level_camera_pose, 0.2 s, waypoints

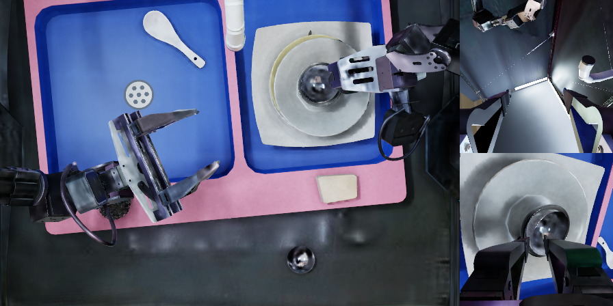R 184 748 112, -36 93 -7, -91 -37 -16, 14. L -32 581 12, 78 -54 33, -39 0 92, 62. Camera 859, 1 100 -1, 100 -1 0
R546687278464593493409463484014 L492645253578446533461500592062

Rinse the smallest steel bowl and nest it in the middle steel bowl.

R546678278463593493409463484014 L495651247585459533463499593063
